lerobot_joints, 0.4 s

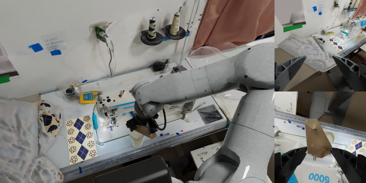R joints -138 52 131 -125 -8 -24 48, 346 -116 167, 14 3 -99, -20 98 0, 70. L joints 142 -44 -169 -99 -29 28 -82, 260 509 268, 71 -40 -59, -50 -86 -2, 79. Camera -2 9 892, 57 -18 -80, -31 -95 0
{"right_j1.pos": -138.5, "right_j2.pos": 52.2, "right_j3.pos": 131.3, "right_j4.pos": -124.8, "right_j5.pos": -8.2, "right_j6.pos": -24.2, "right_j7.pos": 47.8, "right_grip.pos": 89, "left_j1.pos": 141.9, "left_j2.pos": -43.7, "left_j3.pos": -168.9, "left_j4.pos": -99.1, "left_j5.pos": -28.7, "left_j6.pos": 28.0, "left_j7.pos": -82.1, "left_grip.pos": 100}

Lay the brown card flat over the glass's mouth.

{"right_j1.pos": -139.3, "right_j2.pos": 54.3, "right_j3.pos": 132.5, "right_j4.pos": -125.6, "right_j5.pos": -6.9, "right_j6.pos": -21.8, "right_j7.pos": 48.2, "right_grip.pos": 80, "left_j1.pos": 141.9, "left_j2.pos": -43.7, "left_j3.pos": -168.9, "left_j4.pos": -99.1, "left_j5.pos": -28.7, "left_j6.pos": 28.0, "left_j7.pos": -82.1, "left_grip.pos": 100}
